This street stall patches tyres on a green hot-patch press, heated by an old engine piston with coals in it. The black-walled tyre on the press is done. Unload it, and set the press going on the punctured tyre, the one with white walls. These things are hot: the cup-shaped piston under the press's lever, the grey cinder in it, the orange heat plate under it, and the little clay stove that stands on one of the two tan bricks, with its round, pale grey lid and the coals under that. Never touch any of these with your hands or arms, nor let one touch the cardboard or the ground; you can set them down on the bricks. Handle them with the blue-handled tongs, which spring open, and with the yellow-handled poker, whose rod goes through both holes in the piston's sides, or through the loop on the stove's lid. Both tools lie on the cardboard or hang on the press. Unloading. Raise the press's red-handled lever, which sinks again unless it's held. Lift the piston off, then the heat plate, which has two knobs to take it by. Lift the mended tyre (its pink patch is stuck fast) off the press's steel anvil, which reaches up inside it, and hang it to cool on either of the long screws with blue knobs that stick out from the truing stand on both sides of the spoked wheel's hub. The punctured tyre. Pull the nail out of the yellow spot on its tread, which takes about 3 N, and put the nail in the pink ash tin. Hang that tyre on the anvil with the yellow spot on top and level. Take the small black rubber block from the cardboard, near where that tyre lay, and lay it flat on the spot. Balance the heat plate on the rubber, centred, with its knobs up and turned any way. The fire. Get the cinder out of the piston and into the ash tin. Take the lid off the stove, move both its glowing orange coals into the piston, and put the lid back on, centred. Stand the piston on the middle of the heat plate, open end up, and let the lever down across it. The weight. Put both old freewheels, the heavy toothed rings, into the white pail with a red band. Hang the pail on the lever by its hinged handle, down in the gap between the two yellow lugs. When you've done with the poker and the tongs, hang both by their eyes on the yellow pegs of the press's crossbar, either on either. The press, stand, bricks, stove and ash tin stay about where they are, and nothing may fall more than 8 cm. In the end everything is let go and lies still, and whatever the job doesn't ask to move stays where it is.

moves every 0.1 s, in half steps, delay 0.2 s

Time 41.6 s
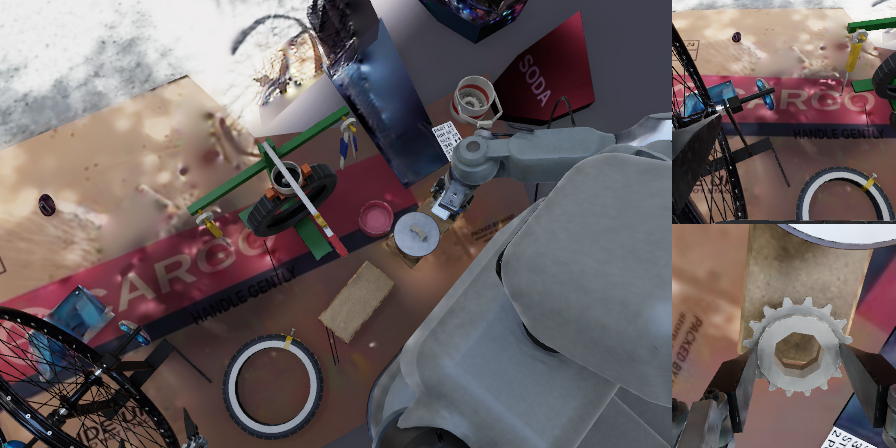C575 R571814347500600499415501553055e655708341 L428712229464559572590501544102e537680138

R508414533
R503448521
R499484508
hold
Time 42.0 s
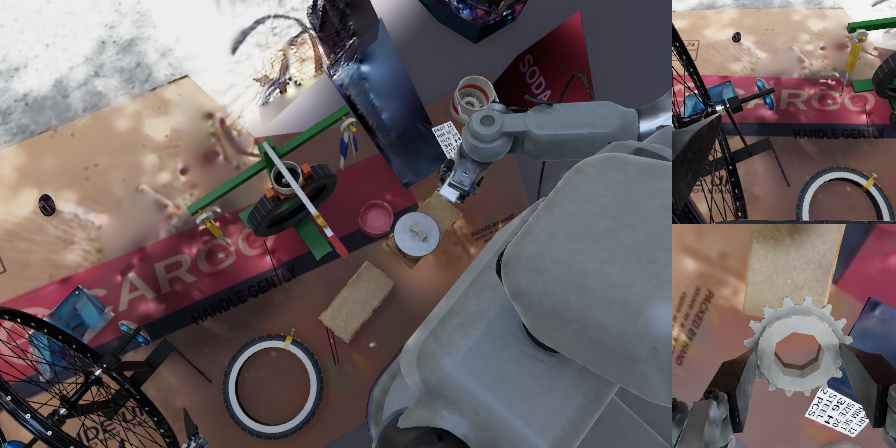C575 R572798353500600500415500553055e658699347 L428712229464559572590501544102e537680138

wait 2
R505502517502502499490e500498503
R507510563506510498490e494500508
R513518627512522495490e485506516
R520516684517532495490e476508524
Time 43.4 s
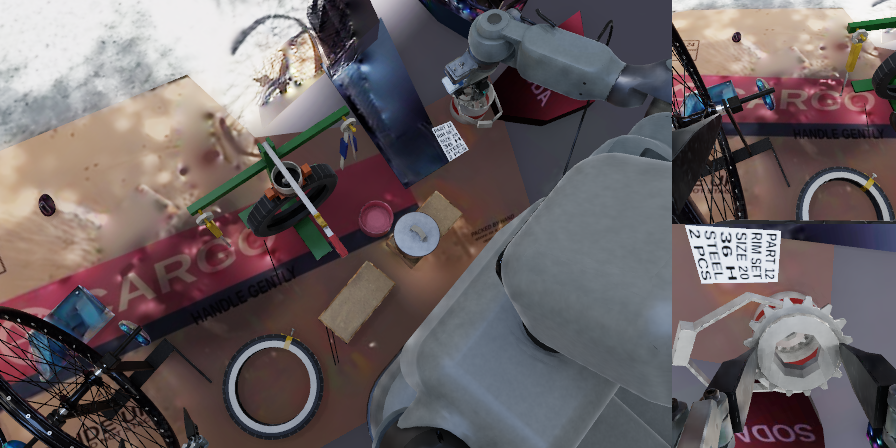C575 R585797420508598516450490586055e650700356 L428712229464559572590501544102e537680138

hold
R501496504
R501496504
R502496506
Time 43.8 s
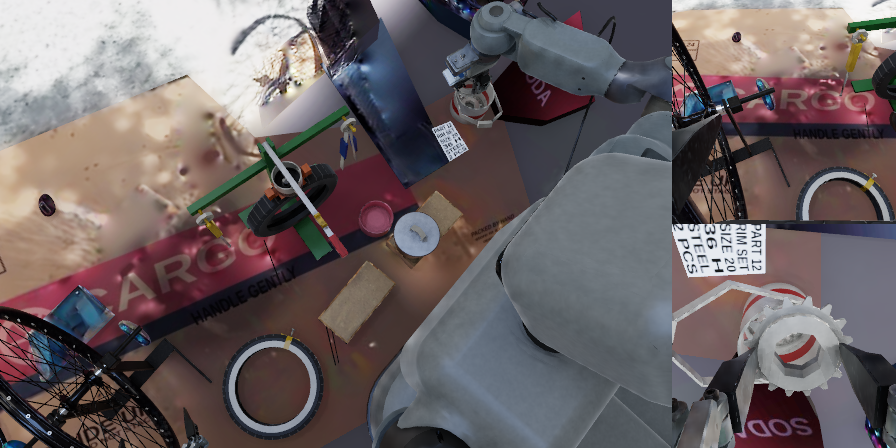C575 R586797423508598517452489587055e649700357 L428712229464559572590501544102e537680138

R502496506
R501496504
R501496504
R502496506
R502496506
R501498504
R501498504
R501496504
R501496504
R501498504
R501498504
R501496504
R501496504
R501498504
R501498504
R501496504
R501496504
R501498504
R501498504
R501496504
R508504506497504503490e500496503
R526522512488514505490e497494508
R548536524483526507490e492492512
R557538535484534509490e489492515
R554530538487534509490e491492514
R539518530492524507490e494492511
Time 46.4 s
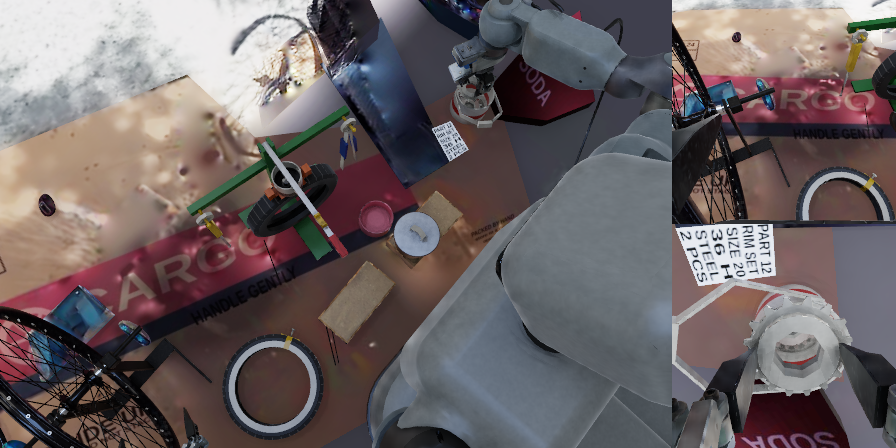C575 R591802423504600505464496593055e648699358 L428712229464559572590501544102e537680138

R521504521497510503490e497494505
R506498510
R500496506
R501498504
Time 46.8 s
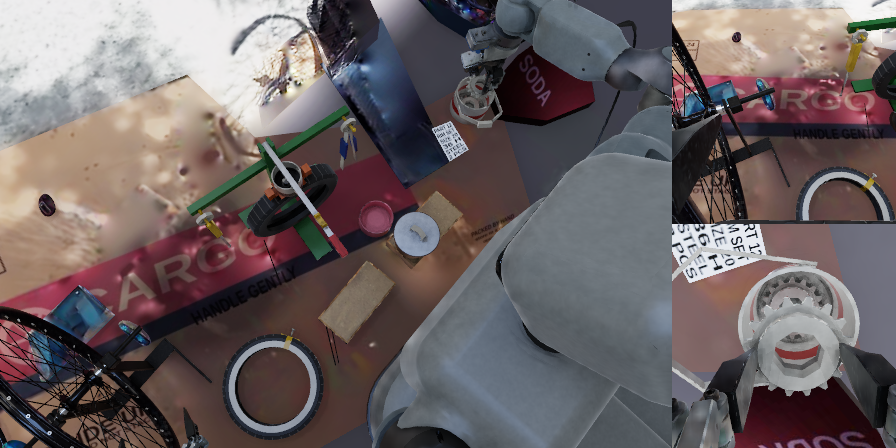C575 R597806427500600499477501597055e647698360 L428712229464559572590501544102e537680138

R501498504
R500498503
R500496503
R500498503
hold
R500498503
R500498503
R500498503
R500498503
R500498503
R500498503
R500498503
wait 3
R501508502
R501516502
R502534499
R499548496
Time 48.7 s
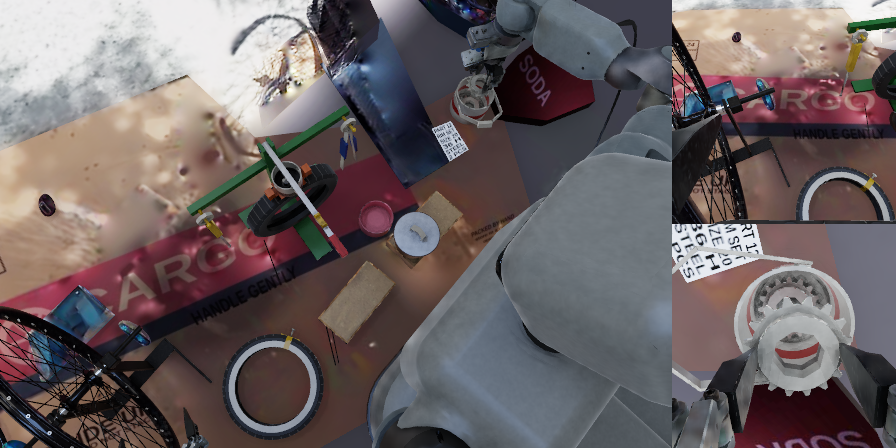C575 R597806428500600500477500597055e646699360 L428712229464559572590501544102e537680138

R499556496
R499556498
R500556500
R502556499
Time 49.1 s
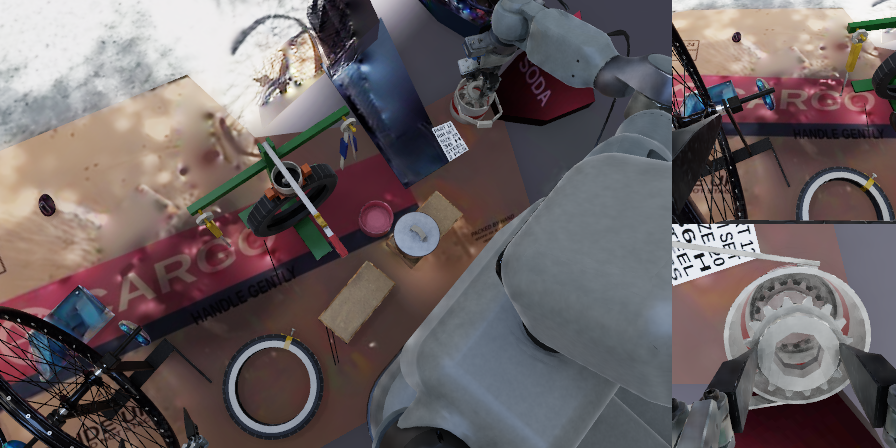C575 R597815428500600500477500597055e643704360 L428712229464559572590501544102e537680138

R500556497
R499556498
R499534498500500500514
R502512499500500500509
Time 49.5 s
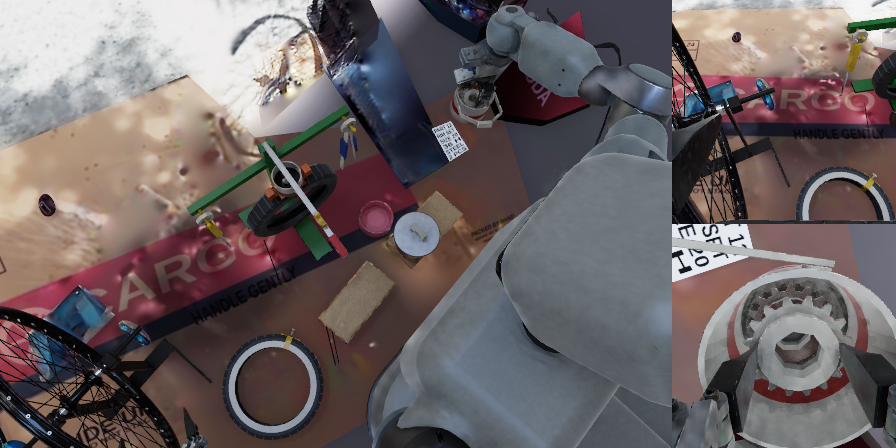C575 R597826428500600500477500597055e638709359 L428712229464559572590501544102e537680138

R500502503502500499506
hold
hold
hold
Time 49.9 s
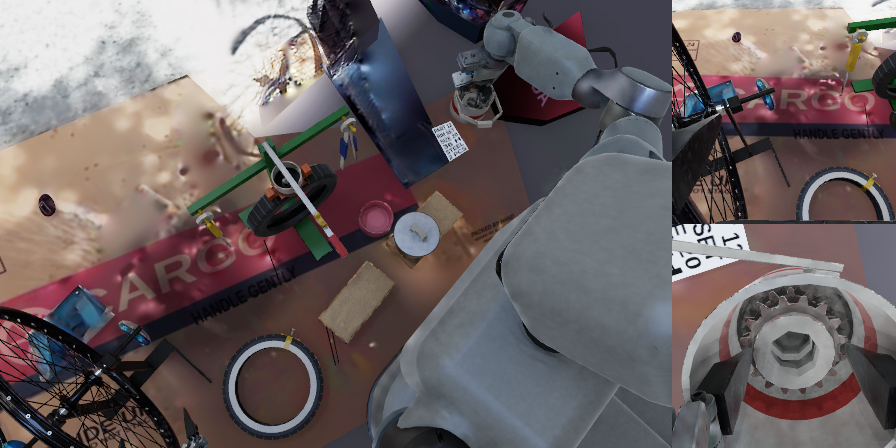C575 R597829428500600500476500597063e636711359 L428712229464559572590501544102e537680138

R500488497
R500474497
R499442498
R500422497
R497410500
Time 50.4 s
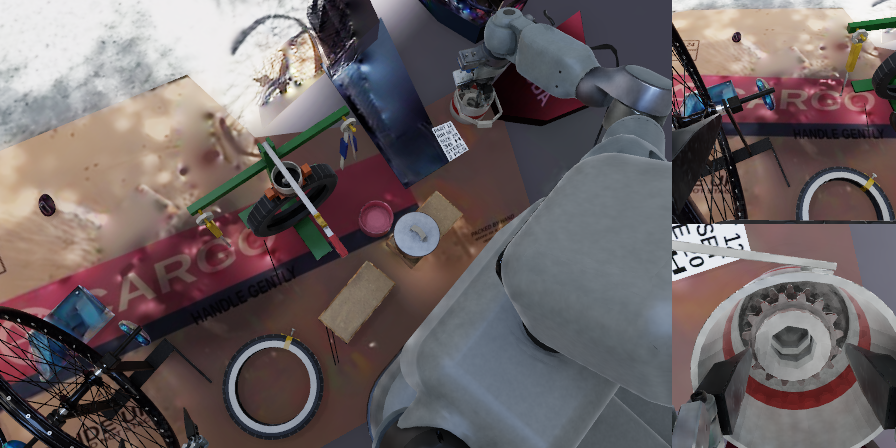C575 R597825428501600500477500597063e638709359 L428712229464559572590501544102e537680138

R497410497
R497410497
R497410497
R497448497e521454508
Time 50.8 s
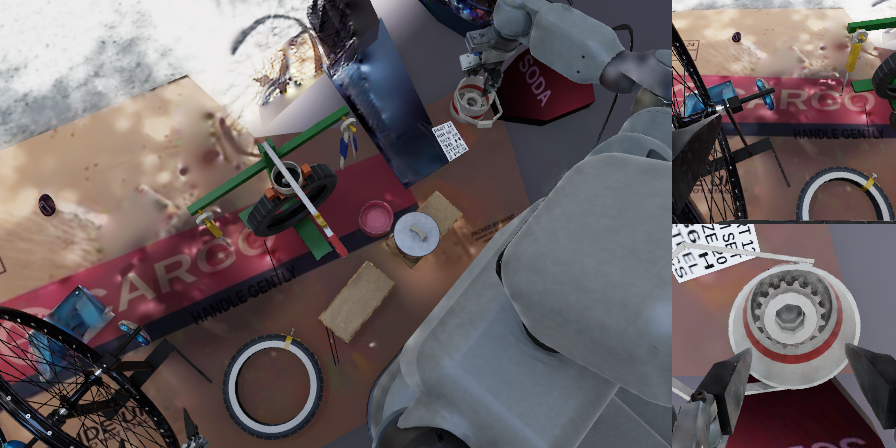C575 R597807428500600500477500597063e645699360 L428712229464559572590501544102e537680138

R497484497e510478505
R503504492
R500502494
R499502496
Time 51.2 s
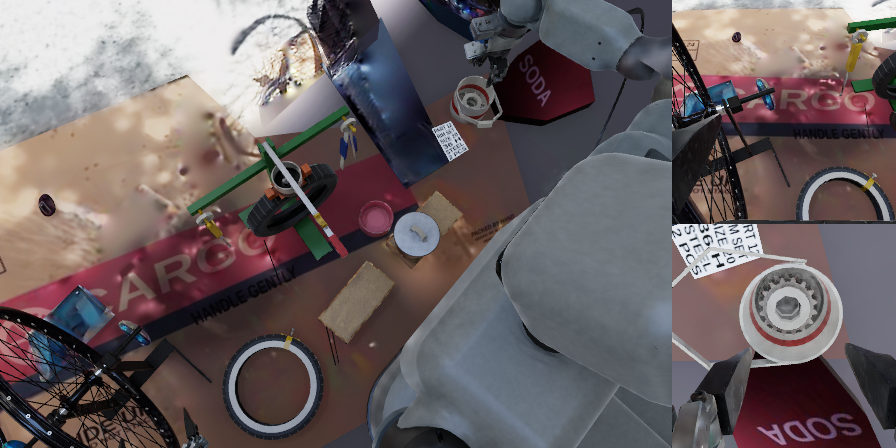C575 R597798429500600500477500597063e649692362 L428712229464559572590501544102e537680138

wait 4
R468514470495494507500e499510496
R381536394487478519500e491536487
R281550293476458537500e479570473
R342532341481470527500e484550482
R331506310480466531500e480554477
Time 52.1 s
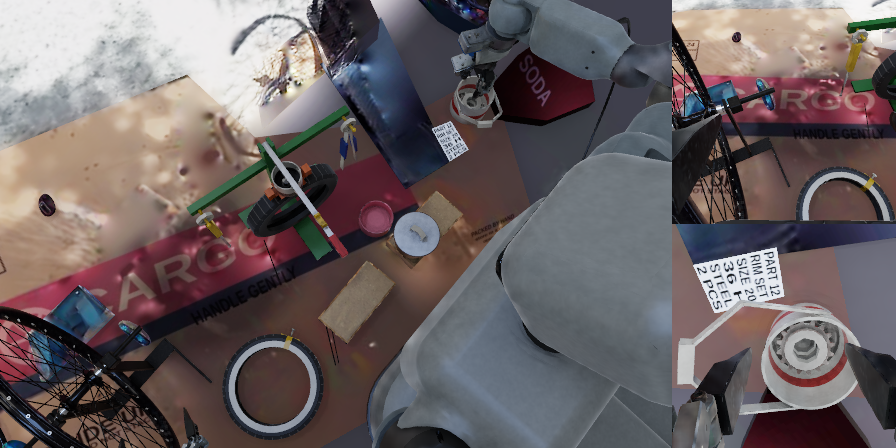C575 R581802415491599494467502594063e648696360 L428712229464559572590501544102e537680138

R285474252476458545500e470570468
R339476301479468534500e476552476
R388458345486474526500e480538480
R410458379489480523500e483530483
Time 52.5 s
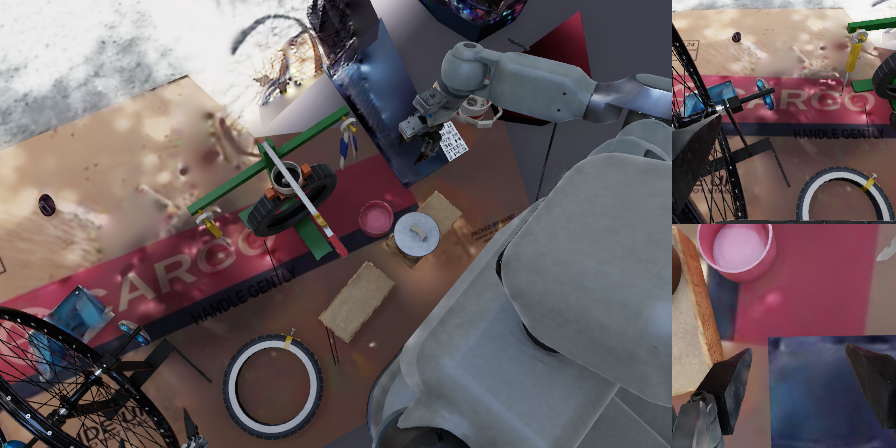C575 R543803372471592473443506582063e643709355 L428712229464559572590501544102e537680138

R442470413492486515500e489520488
R490494485
R498498504
hold
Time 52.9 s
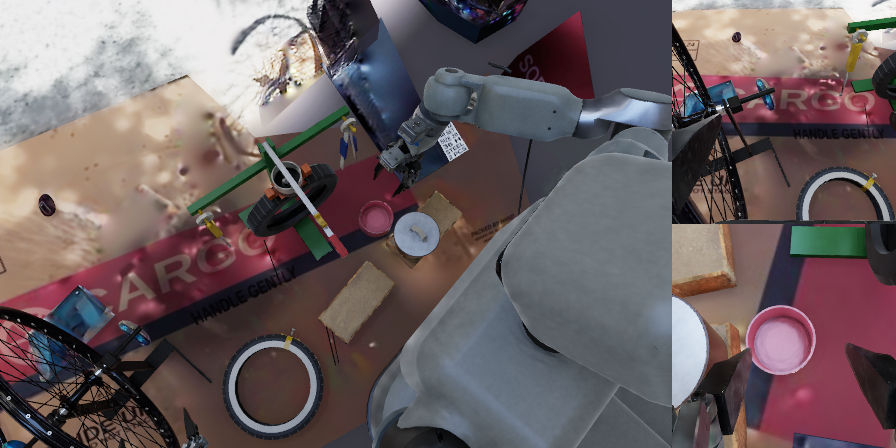C575 R529797352464586464434504575063e640714352 L428712229464559572590501544102e537680138

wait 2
R490508495500500503500e497506497
R469528477498496507500e482520495
R441556445496492511500e458540492
R415578412496486514500e436554487
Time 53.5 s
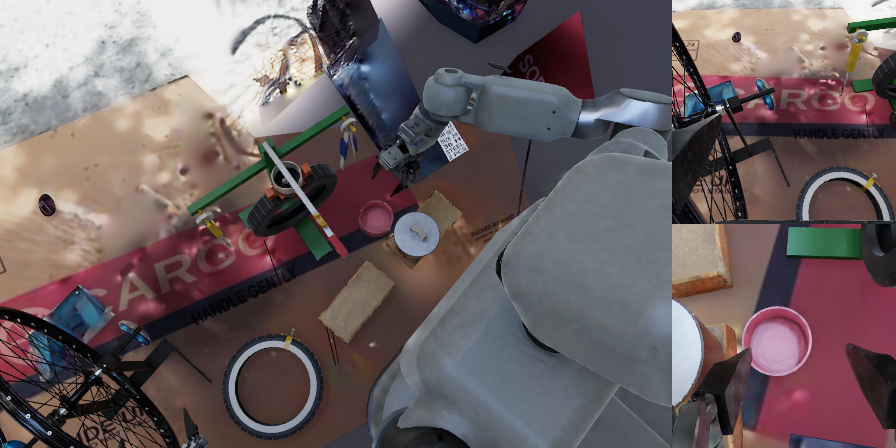C575 R527798351462585464433502574063e639716352 L428712229464559572590501544102e537680138

R395588380495478518500e413560486
R379584353494472521500e396560485
R376576335499468523500e383554485
R380562323501464526500e378544485
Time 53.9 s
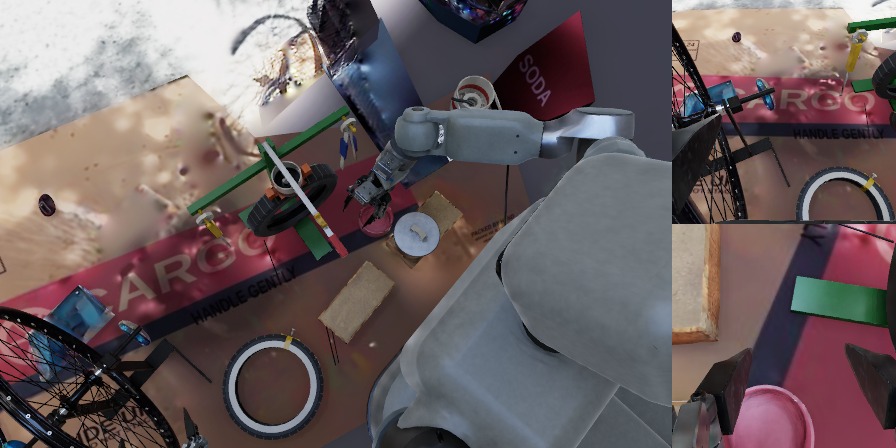C575 R508813332456579457425494566063e625726349 L428712229464559572590501544102e537680138

R394546324503462524500e378532485
R411534341504464523500e383520485
R434524369506466522500e399510488
R458518404506474516500e423504491
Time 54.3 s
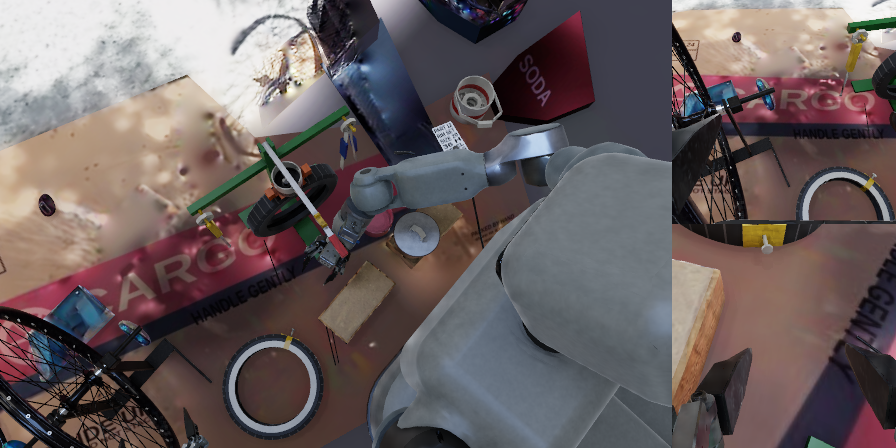C575 R483823296454571446414478545063e601734346 L428712229464559572590501544102e537680138

R478512445505484509500e455500494
R494508481503492503500e482500497
R499506498
R501504502
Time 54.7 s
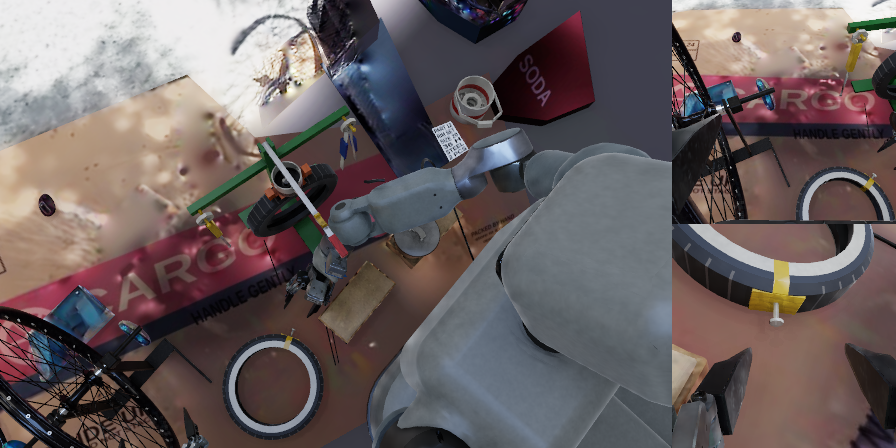C575 R474825279456568441410467530063e587736344 L428712229464559572590501544102e537680138

hold
hold
R502504490499502496500e493498501
R509510474498504489500e480494504
R511510470498502486500e476494505
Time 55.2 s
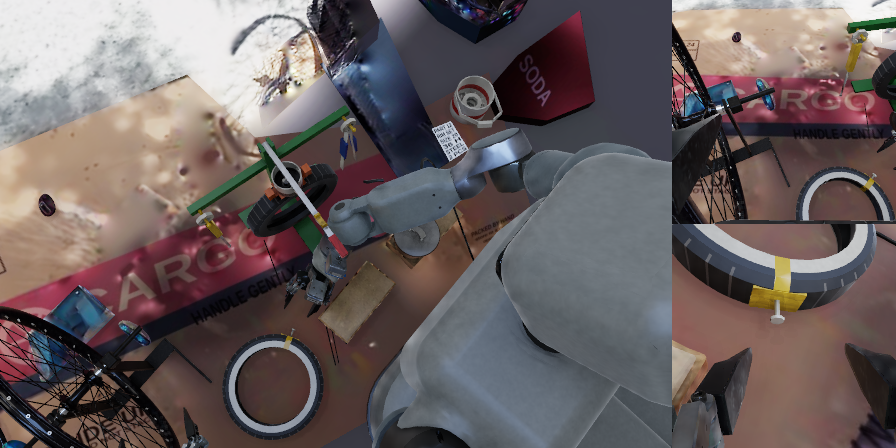C575 R474826279456568441410468530063e586735344 L428712229464559572590501544102e537680138

R507506481501498492500e484496503
R502502496
hold
hold
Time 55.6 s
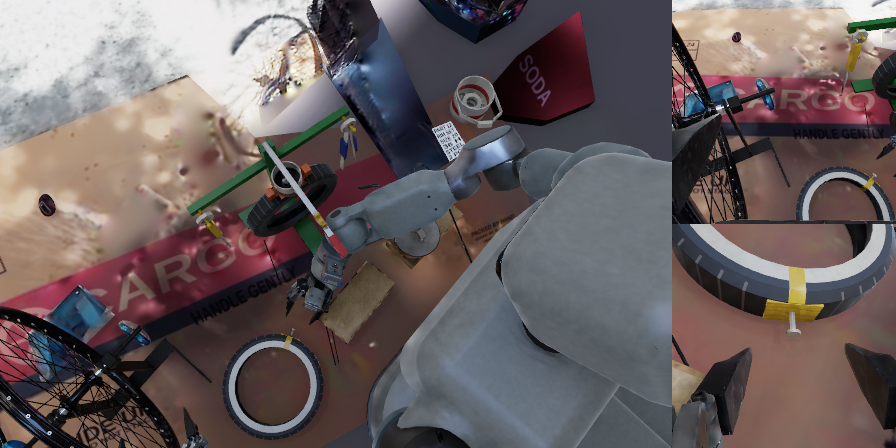C575 R476827275460570441409474531063e583735345 L428712229464559572590501544102e537680138

hold
L498504501e497500500
L494512508503498497500e492504499
L487526519506496495500e483508499
L481540527509494492500e473512500
L479556534511494488500e466514501
L479572540510492484500e457516500
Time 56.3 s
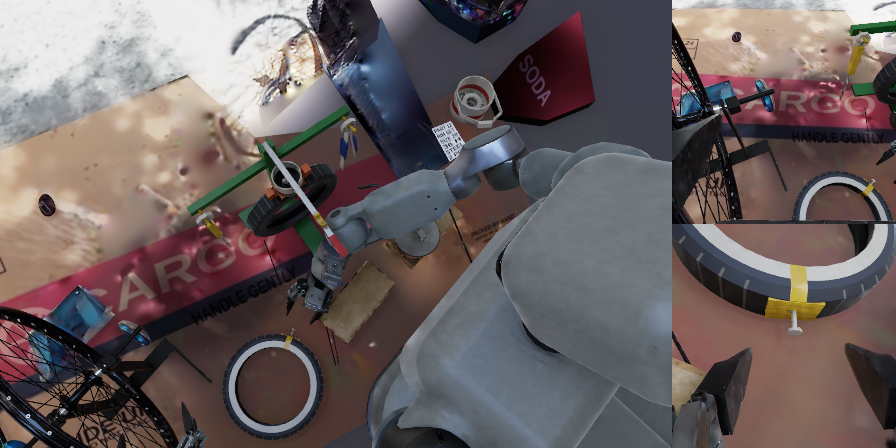C575 R476827275460571441408475531063e583735345 L426716232463558573589498546102e535681138

L480588544508490482500e452518502
L486604547506488479500e447518504
L491620545503488476500e444516506
L502634541499488474500e440514507
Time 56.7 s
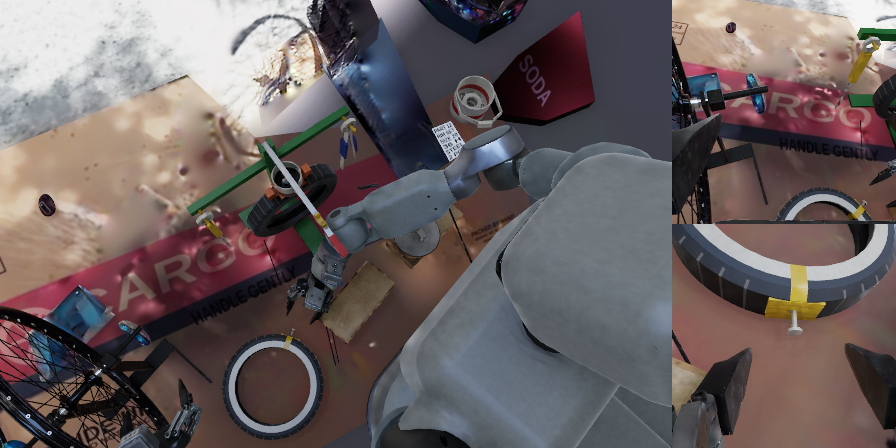C575 R476827275460571441408475531063e583735345 L421731240464557574584485552102e526684139

L515648532492486473500e440512507
L527656522486486472500e440510510
L538660510482488473500e438506512
L547662490476488476500e440502513
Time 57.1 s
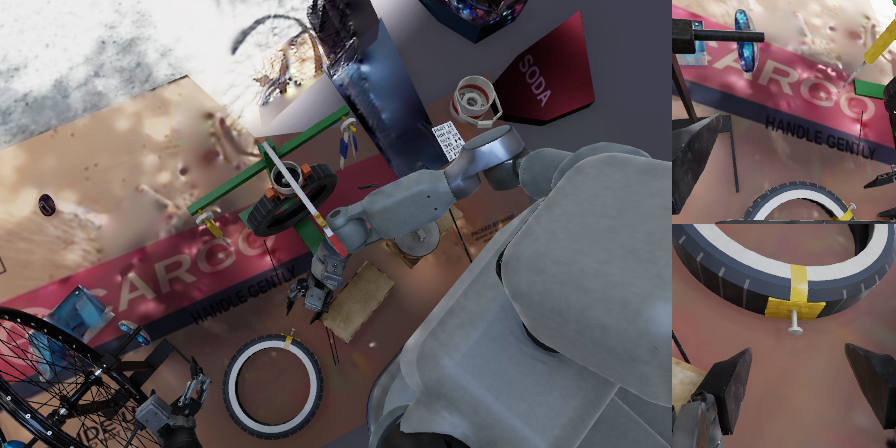C575 R476827275460571441408475531063e583735345 L421759247467565568574473561102e514686140

L556658470470490478500e442498513
L561650452469492480500e445496513
L561636433466492482500e448494514
L559622419463492485500e451492514
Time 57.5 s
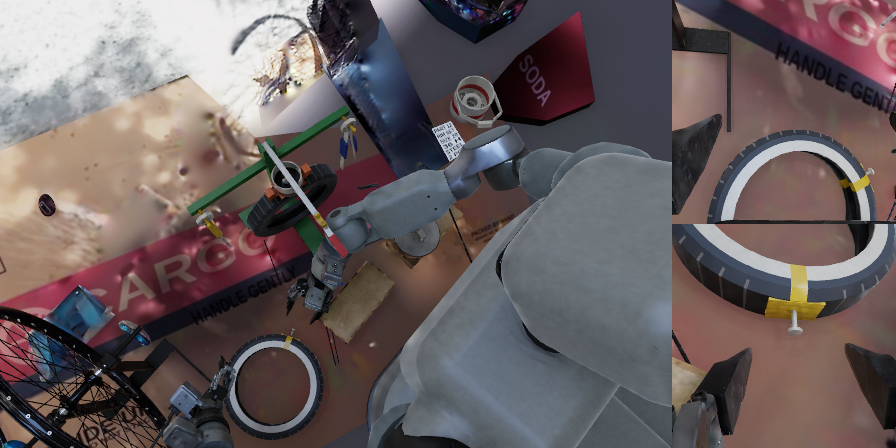C575 R476827275460571441408475531063e583735345 L430791244474581552564474573102e502686143

L555604412465494488500e457490514
L548584410467496489500e462490512
L541566411469498492500e468490512
L530548425475498495500e474492510
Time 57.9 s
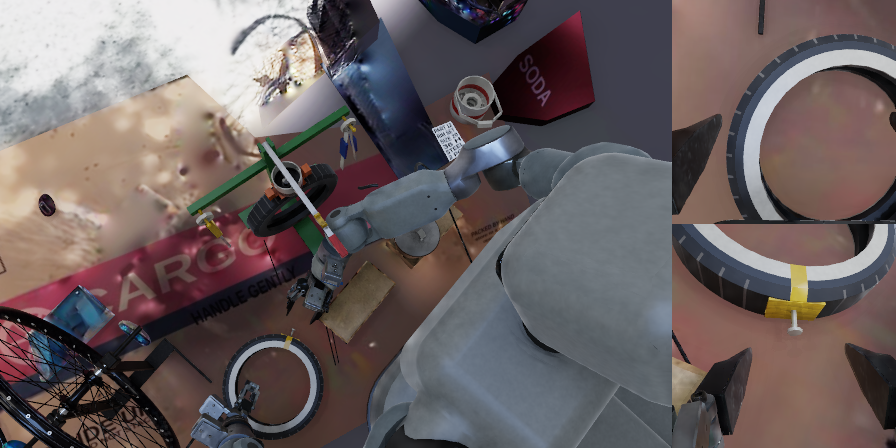C575 R476827275460571441408475531063e583735345 L442814227480594529557487581102e493685145

L522534441482498497500e483494507
L512518465489500499500e490496504
L502506485e494498502
hold
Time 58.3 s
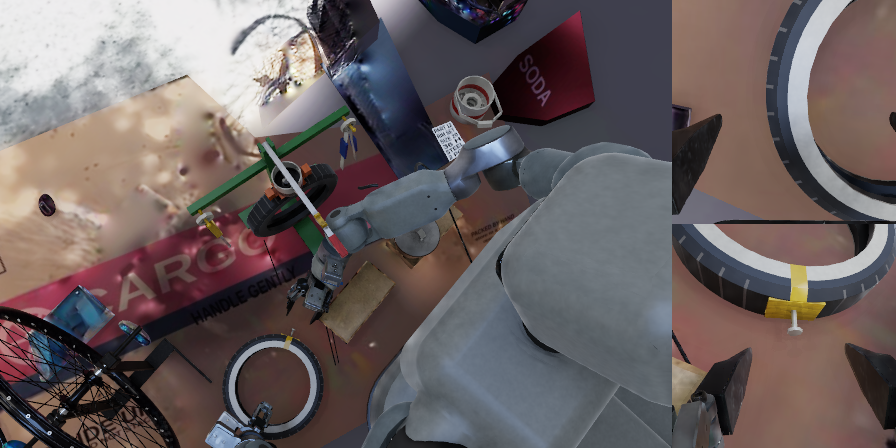C575 R476827275460571441408475531063e583735345 L448823213483598513556499583102e488683147

hold
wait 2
R499500498500500500495 L499504498500500500494
R497502497500500500495 L499506498500500500494
R496504493500500500484 L496510498500500500481
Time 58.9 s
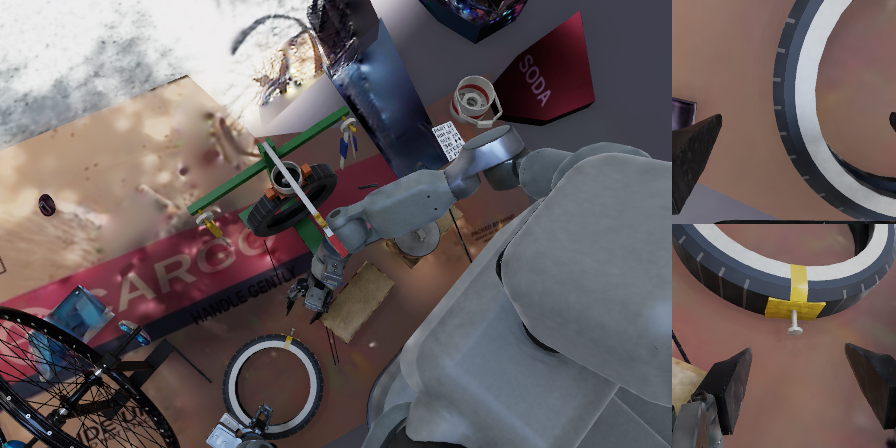C575 R476827275460571441408475531062e583735345 L448823212483598512556500583101e487683147

R495506491499500498487 L497512500502500499484e488502508
R495506491499500498480 L496514498502500499475e485502508
R493506492499500498486 L495514497500500500482
R493506492499500498482 L496516498500500500477
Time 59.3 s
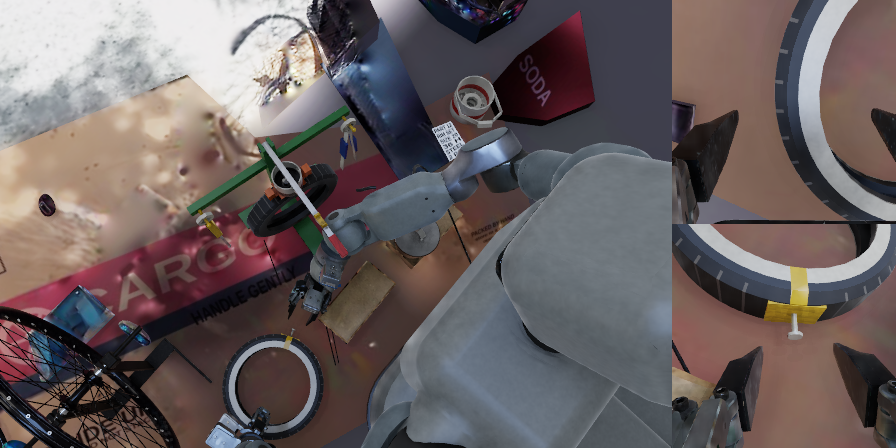C575 R475828274461571441408475532046e582735343 L447825212483598512556500583081e487684148

R494508490499500498488 L497516500500500500485
R492516485500500500492 L497522500500500500489
R491524484 L495528504e496524511
R491528484 L498532504e493524514
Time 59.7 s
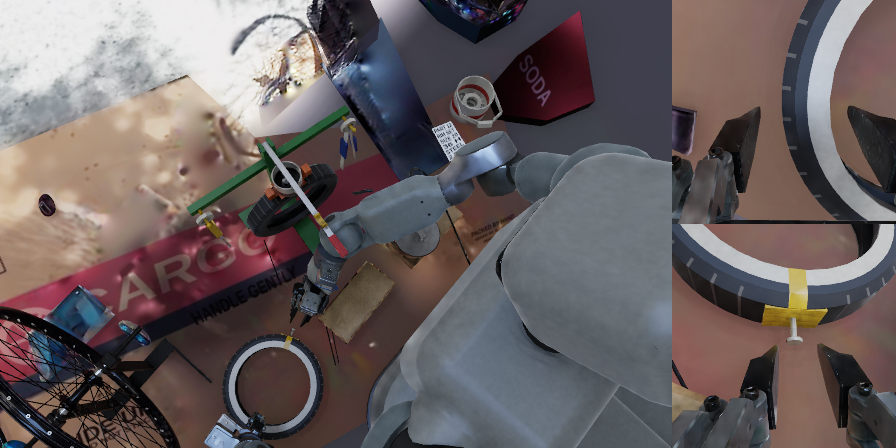C575 R474830272462571441408477532026e579736342 L445828211482598512556500583056e486687149

R493530483e474502486 L495530504
R496518490500500500476e482498495 L498518504500500500475
R499506498502498499476 L498506501500500500475
R497500503500500500486 L500502500500500500483
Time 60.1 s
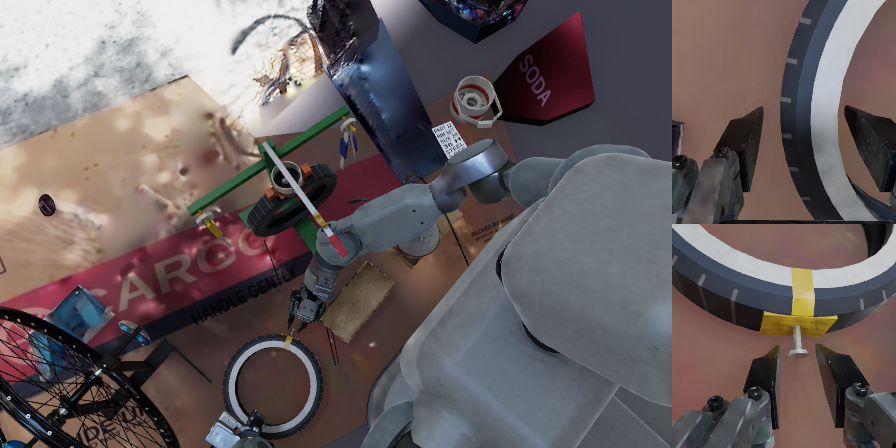C575 R472835268462571441408477532020e576736338 L445834212483598512556500583049e486691151

R498500501500500500490 L502502499499500498495
R500500503500500500490 L502502499500500500495
R498500501500500500490 L502502499500500500495
R501500507 L502502499500500500505
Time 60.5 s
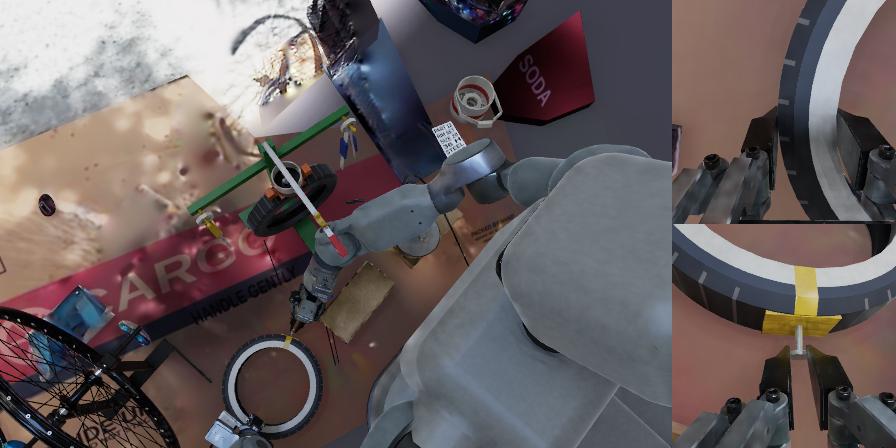C575 R472835268462571441408477531012e574736338 L444834212483598512556500583033e486692151

R503500513
R507500523
R511502533
R512502540 Le487492503
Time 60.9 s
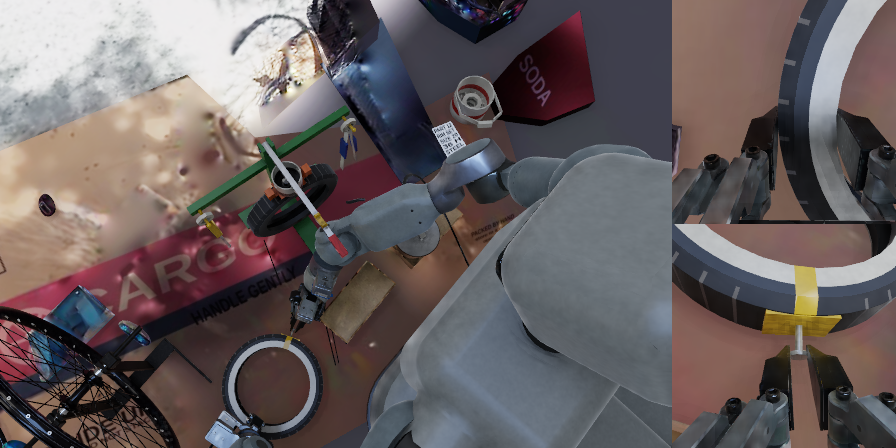C575 R472835269462571440408477531012e575736339 L444834212483598512556500583033e486692151

R509502540 Le486492505
R504486526 L503502497
R501472513
R498470507
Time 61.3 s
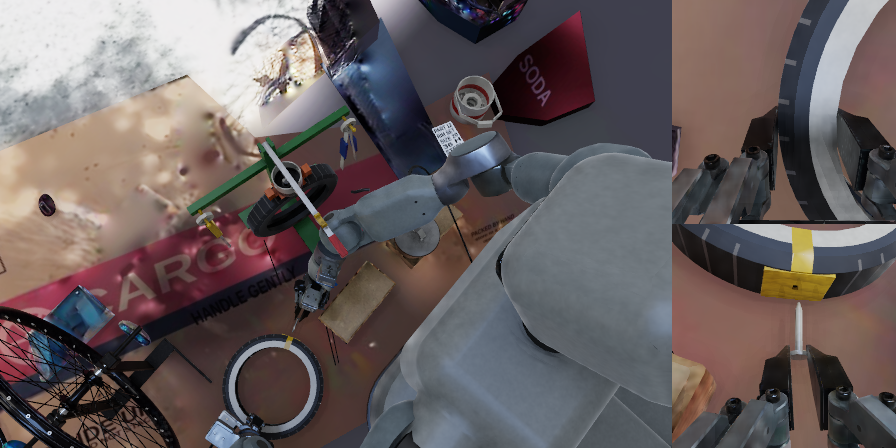C575 R475836276463572441408478531012e577735342 L444834213483598512556500583033e485691152

R498474504
R498480504
R498484504
R498486504 Le488494505
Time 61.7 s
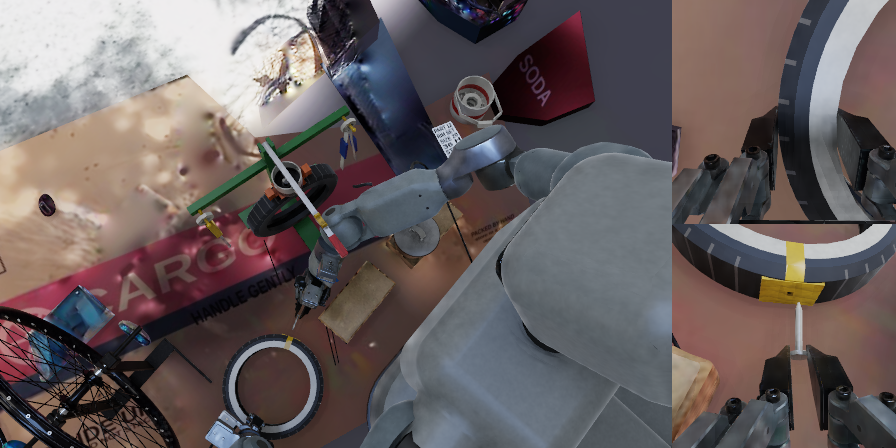C575 R475831277463571441408478531012e579734345 L444834213483598512556500583032e485691152

R500486506 Le487492503
R498486504 L503502497
R497488505
R498490504e499492514
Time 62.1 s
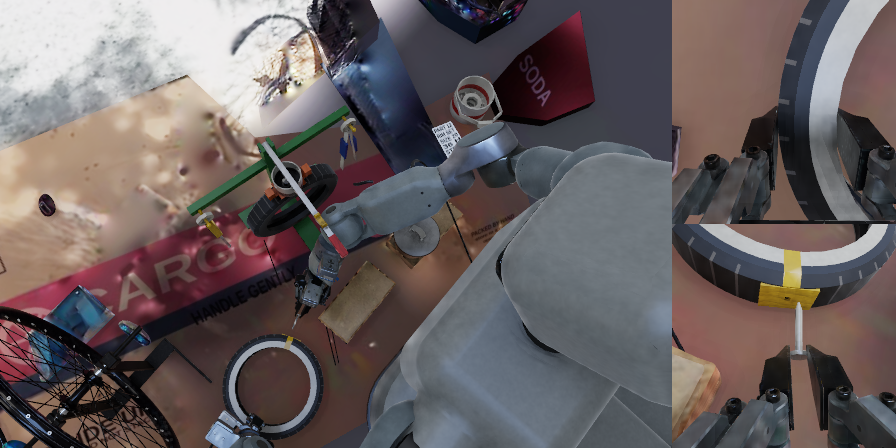C575 R475829277463571441408477531012e580733346 L444834213483598512556500583032e483690152

R498494504e498492513
hold
hold
hold
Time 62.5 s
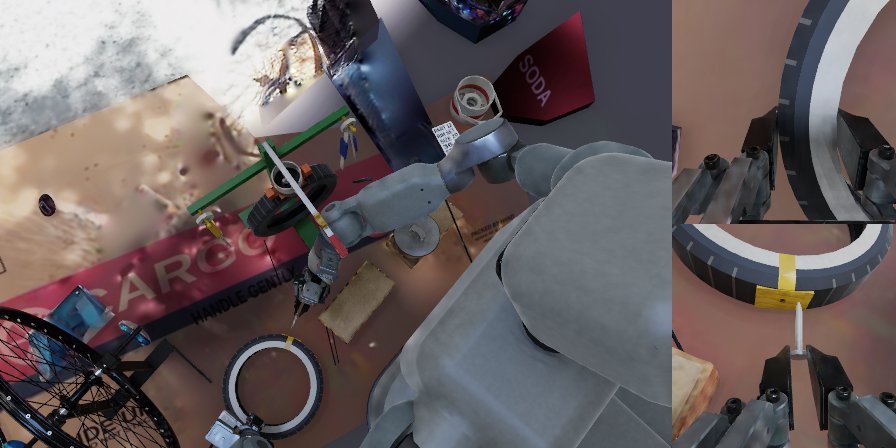C575 R475827278463571441408478531012e580732348 L444834213483598512556500583032e483690152

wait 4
R510500521502500499490e511494512
R540504574509498495490e530478540
R581504641518496487490e553456573
R612492692524494482490e573432593
R629472708526494478490e586414595
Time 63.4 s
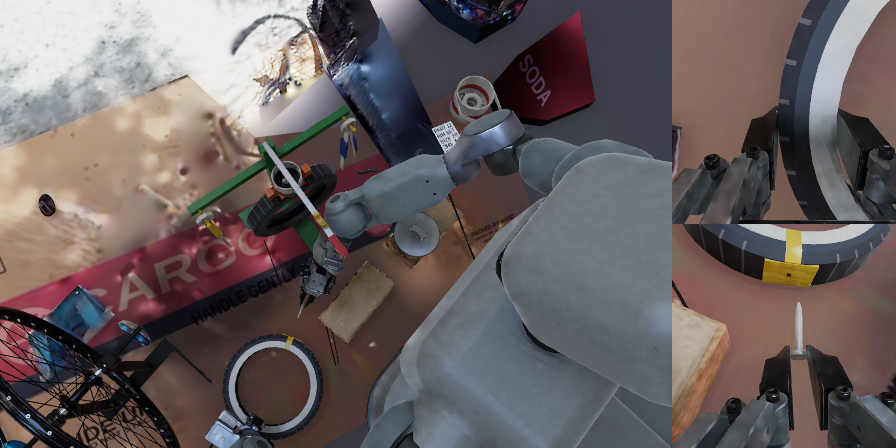C575 R481828288465575443407479529012e584728353 L444834213483598512556500583032e483690152

R637456699526496478490e589406584
R629446672523498480490e588408567
R608448626515500484490e574422545
R565462571508500491490e545452524
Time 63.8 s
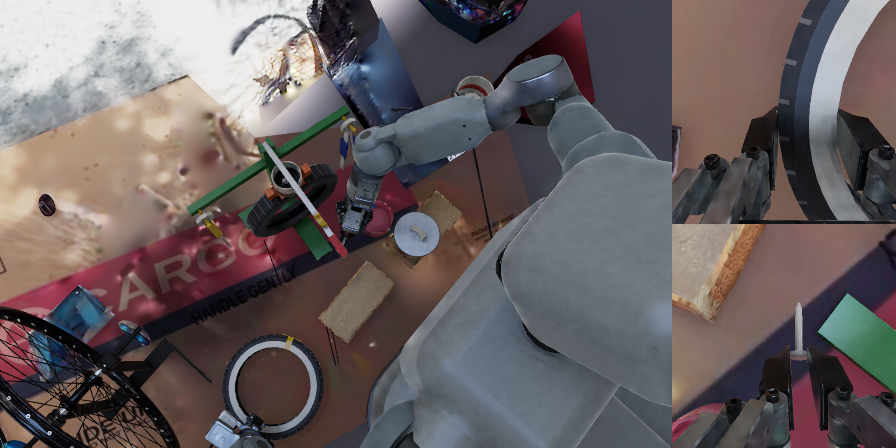C575 R509823330480588458403490524012e601713371 L444834213483598512556500583032e483690152

R527482524e516482510
R504494499
R502500496
hold
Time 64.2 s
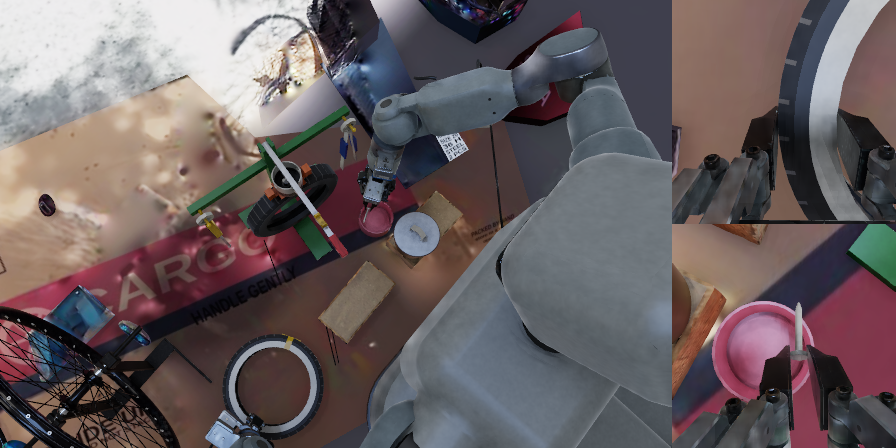C575 R521817344485592463403494524012e610703376 L444834213483598512556500583032e483690152

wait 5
R511516501502492496490e489502502
R537546505502480490490e469502504
R543552510502478490490e464500505
R526530512502488493490e481500503
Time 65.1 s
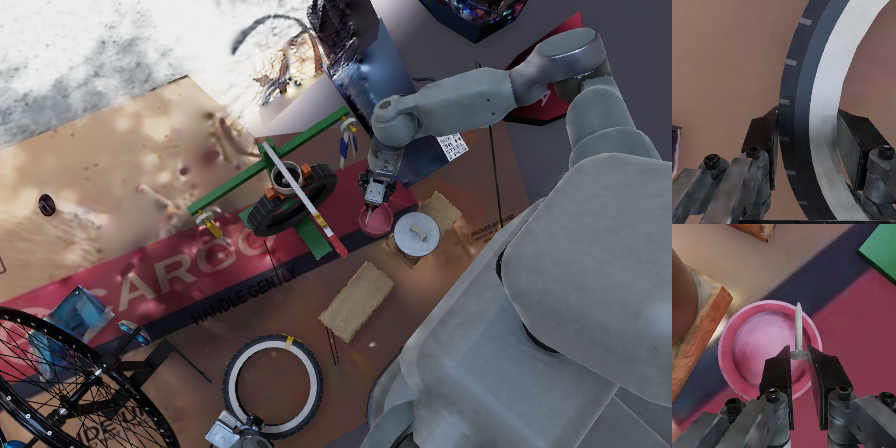C575 R523819343489592462402496519012e609703376 L444834212483598512556500583032e483690152

R504506507
R494498502
R494498502
R496498501
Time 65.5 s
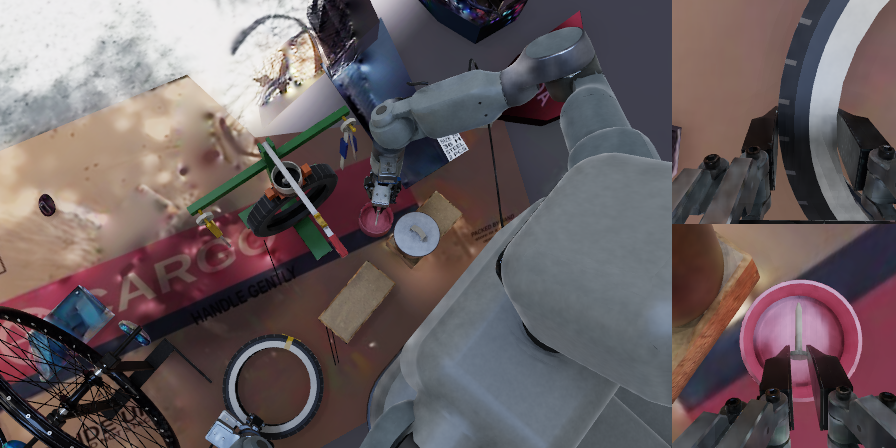C575 R528824344496592462401501512012e605703377 L444834212483598512556500583032e483690152

R496498501
R496500501
R496500501
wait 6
R500506500
R500514500
R500530500
R504542499
